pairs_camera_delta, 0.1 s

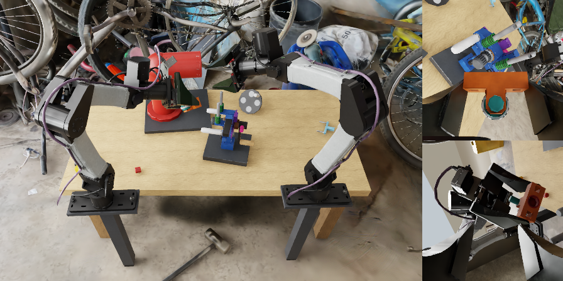R 8 -200 1076, -83 -2 56, 34 78 53, 62. L -65 -123 1135, 92 -2 39, 39 -2 -92, 76. Camera 1402, 0 -66 -75

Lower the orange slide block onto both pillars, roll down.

R: position x=+0 y=+0 z=+0 grip=+1 | L: position x=+16 y=-59 z=-47 rotation rx=+23.3 ry=+8.8 rz=+2.3 grip=-41
